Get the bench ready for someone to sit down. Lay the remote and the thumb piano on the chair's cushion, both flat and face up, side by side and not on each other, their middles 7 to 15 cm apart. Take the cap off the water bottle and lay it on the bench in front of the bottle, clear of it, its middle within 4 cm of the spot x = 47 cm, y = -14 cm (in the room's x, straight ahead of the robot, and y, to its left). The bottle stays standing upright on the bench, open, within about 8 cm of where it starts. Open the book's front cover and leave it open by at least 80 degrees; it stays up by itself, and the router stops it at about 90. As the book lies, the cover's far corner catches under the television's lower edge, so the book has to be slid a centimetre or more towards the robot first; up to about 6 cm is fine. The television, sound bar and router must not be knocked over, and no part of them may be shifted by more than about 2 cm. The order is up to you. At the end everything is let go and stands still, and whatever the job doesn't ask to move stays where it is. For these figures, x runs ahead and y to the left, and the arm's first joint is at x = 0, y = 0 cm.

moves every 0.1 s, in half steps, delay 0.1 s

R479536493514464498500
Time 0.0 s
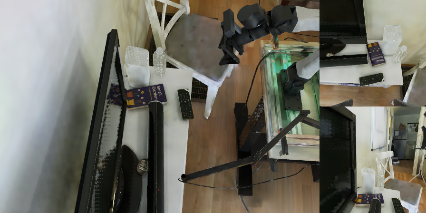C563 R557732421427568504507501600074

R458572485531428495500
R448616481539410486500
R452660482541406474500
R462676484540408468500
R468668485537410470500
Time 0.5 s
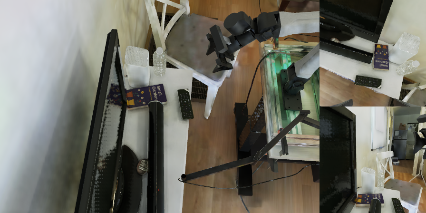C563 R548744419431572489468485594074

R468658485535410473500
R470656483535408473500
R470652483533408473500
R465642480532406477500
R461632475530408479500
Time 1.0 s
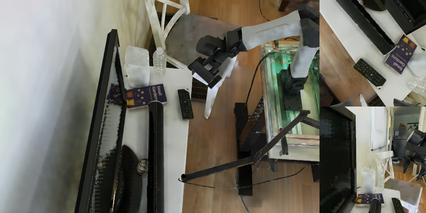C563 R541774418457587477424478561074

R468632474528410476500
R478628476525418474500
R489624480525426470500
R501608484521438471500
R506596487519450473500
